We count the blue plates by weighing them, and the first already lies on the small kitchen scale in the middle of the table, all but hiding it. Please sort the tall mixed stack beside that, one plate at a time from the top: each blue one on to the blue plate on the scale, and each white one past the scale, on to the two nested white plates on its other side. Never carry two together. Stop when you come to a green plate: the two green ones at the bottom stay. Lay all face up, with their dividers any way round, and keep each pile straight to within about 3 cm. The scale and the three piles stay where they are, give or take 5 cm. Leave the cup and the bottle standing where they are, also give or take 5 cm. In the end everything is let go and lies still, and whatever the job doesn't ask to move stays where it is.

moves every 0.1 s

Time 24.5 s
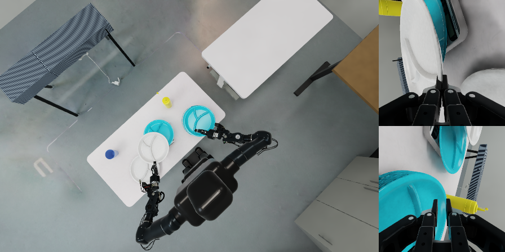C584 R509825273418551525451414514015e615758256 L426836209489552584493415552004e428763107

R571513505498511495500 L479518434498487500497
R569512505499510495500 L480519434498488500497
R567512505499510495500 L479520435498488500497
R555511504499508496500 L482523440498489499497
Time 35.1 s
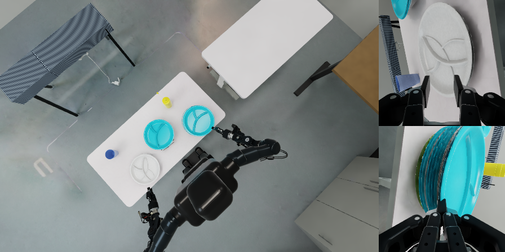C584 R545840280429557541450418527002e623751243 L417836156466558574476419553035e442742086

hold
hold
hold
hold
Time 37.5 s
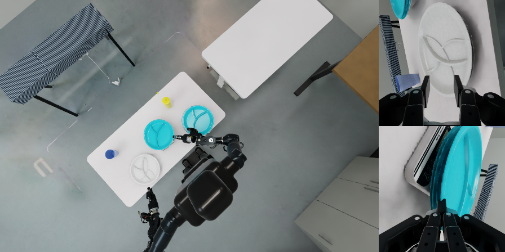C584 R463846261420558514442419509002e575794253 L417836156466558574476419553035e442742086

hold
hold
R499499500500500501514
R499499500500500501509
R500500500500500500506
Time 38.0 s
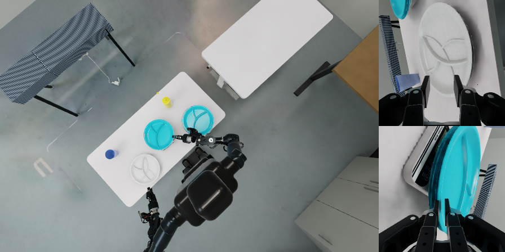C584 R462846261419558514443418508011e575794253 L417836156466558574476419553035e442742086

hold
hold
hold
R502497500
R505495499
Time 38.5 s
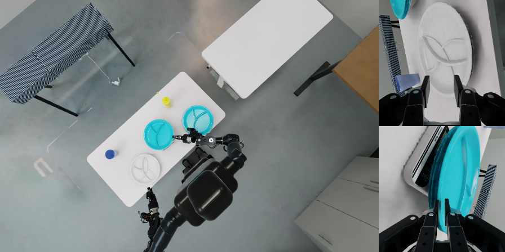C584 R463845260419557513443418508011e576793253 L417836156466558574476419553035e442742086

R510492499500500500505
R514490500500500500505
R525486502500502500507
R534483504500503499505
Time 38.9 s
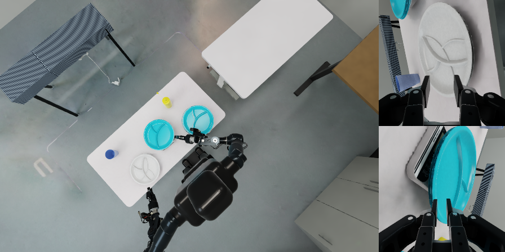C584 R470840260419557514444418509017e584790253 L417836156466558574476419553035e442742086

R550485509500505499500
R560485514501507500500
R567489515500508499496
R567490515500508499500e552454498
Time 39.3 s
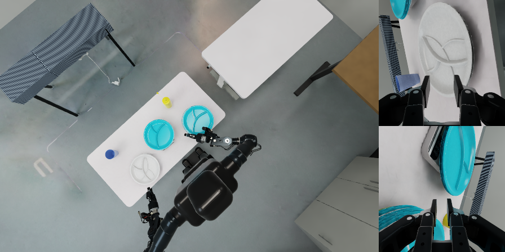C584 R492833265420556522446417515017e604779251 L417836156466558574476419553035e442742086

R568494516500508498495e546448497
R569497515500508498500
R569502515500508498500
R570507514500508497500
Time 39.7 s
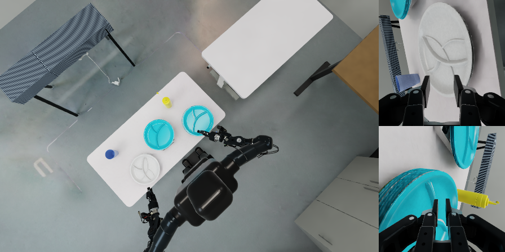C584 R518831272423555532449417521014e619759249 L417836156466558574476419553035e442742086

R567509513500508497500
R563510512500507497500
R552509510500505498500
R543507508500505498500
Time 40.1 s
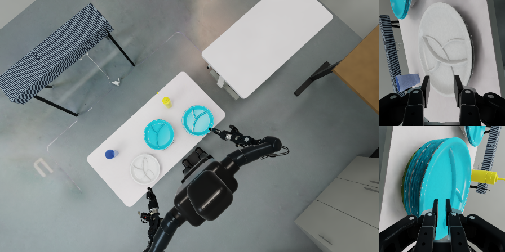C584 R540833277427556539450417526014e623746247 L417836156466558574476419553035e442742086

R528505505500503498500
R518504503499502499500
R508501502
R504501501
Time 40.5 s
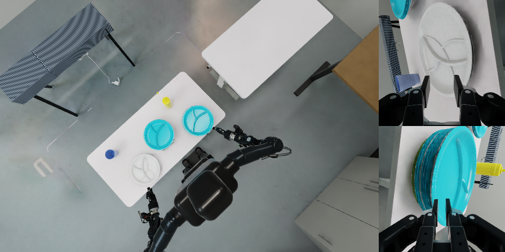C584 R547834278429557541450418528014e624744246 L417836156466558574476419553035e442742086

hold
hold
R499511501
R498522502
R492519504
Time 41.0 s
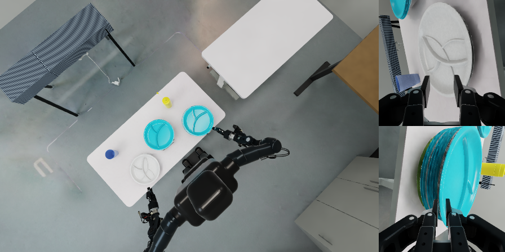C584 R546839279429557541450418528014e623749245 L417836156466558574476419553035e442742086

R488511507
R490505505
R495503502
R498502500500499500486
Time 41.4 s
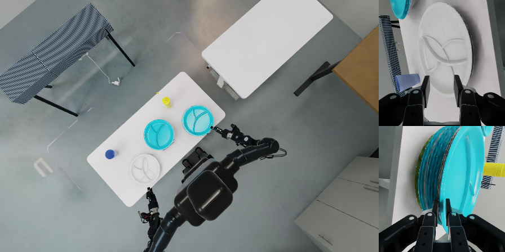C584 R543842280429557541450418528010e622753245 L417836156466558574476419553035e442742086

R499501500500499500486
R500500500501500500495
Re501501495
hold
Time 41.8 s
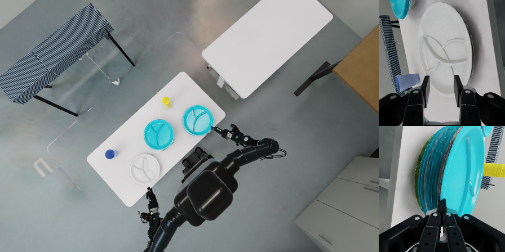C584 R543842280429557541450418527002e623753244 L417836156466558574476419553035e442742086

hold
hold
hold
R497492499
R494484498501499502498
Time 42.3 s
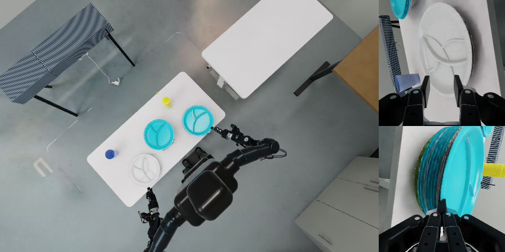C584 R543840280428557541450418527002e623753244 L417836156466558574476419553035e442742086

R477473495502497503498
R462466492502495503498
R444470487501493504498
R435479486501492502498
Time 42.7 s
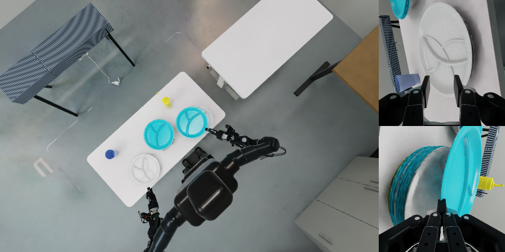C584 R530832276425555537450417523002e622751247 L417836156466558574476419553035e442742086

R429486485501492503498
R427489486501491504498
R428493486501492503498
R427494486501492503498
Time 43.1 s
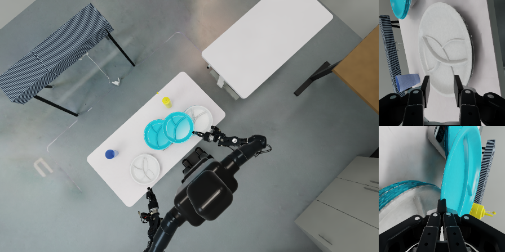C584 R501830269421555527447417517002e610772251 L417836156466558574476419553035e442742086

R427499486500492503498
R428503486501492503498
R434510486501492502499
R439516486500492501498
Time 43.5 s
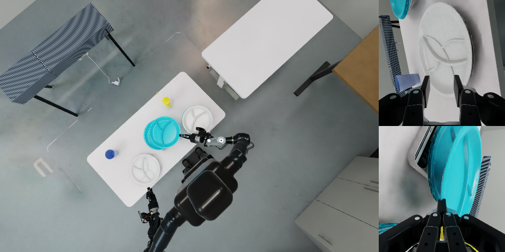C584 R475835263418555518446416511002e590788254 L417836156466558574476419553035e442742086

R454520490500495499498
R467522493500497498499
R482518496500498498498
R490511499500499498499e487501504
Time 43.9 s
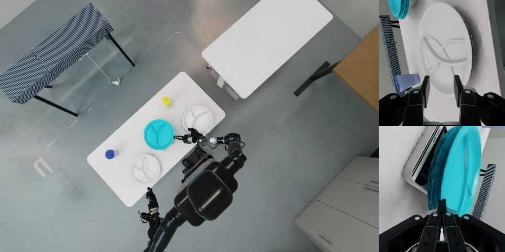C584 R464844260420558514443418509002e577793254 L417836156466558574476419553035e442742086

R495504501e493499505
R496499501
R498499500
R499498500
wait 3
R499499500500500501514
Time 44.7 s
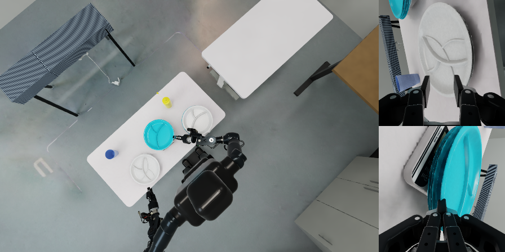C584 R463844260420558514443419508003e576792255 L417836156466558574476419553035e442742086

R499499500500500501509
R500500500500500500506
hold
hold
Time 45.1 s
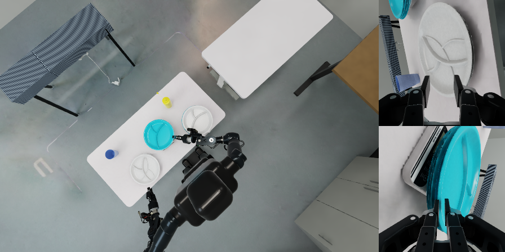C584 R463844260420558514443418508011e576792255 L417836156466558574476419553035e442742086

hold
R503498500
R505496500
R510492499500500500505
R514490499500500500505
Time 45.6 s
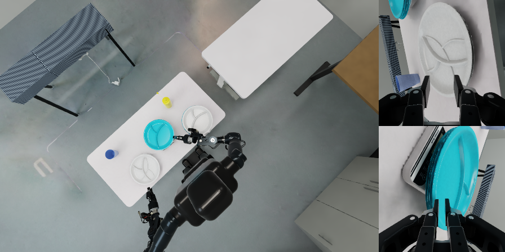C584 R465841260419557514443418508013e579791256 L417836156466558574476419553035e442742086

R525487501500501500508
R534485504500503499505
R549488509500505499500
R559491513500507499500
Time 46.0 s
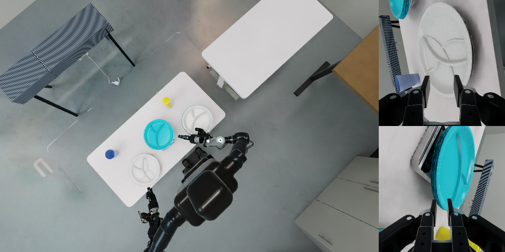C584 R480835262419556518445417511019e593785255 L417836156466558574476419553035e442742086

R566496516500508498496
R566495516500508499500e550456497
R568498517500508499495e544451496
R568501517500508498500
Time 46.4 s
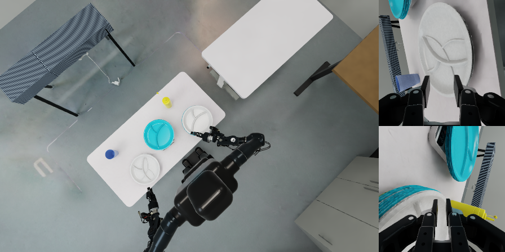C584 R505832269421556527447417518014e612768253 L417836156466558574476419553035e442742086

R568506516500508497500
R567508515500508498500
R564510514499508498500
R561511513499507497500
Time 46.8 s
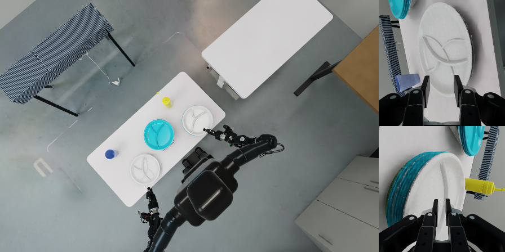C584 R530833276425556536450417524014e620752251 L417836156466558574476419553035e442742086

R550509511500506497500
R541507509500505498500
R527504505
R519504503
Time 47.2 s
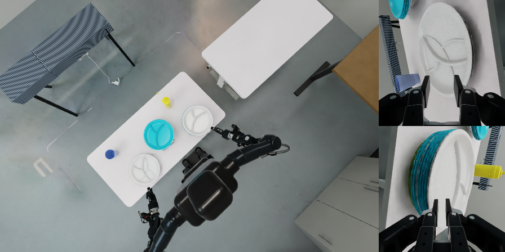C584 R544835279428556540450417527014e622746250 L417836156466558574476419553035e442742086

R509502502
R504502501
hold
hold
R500512501
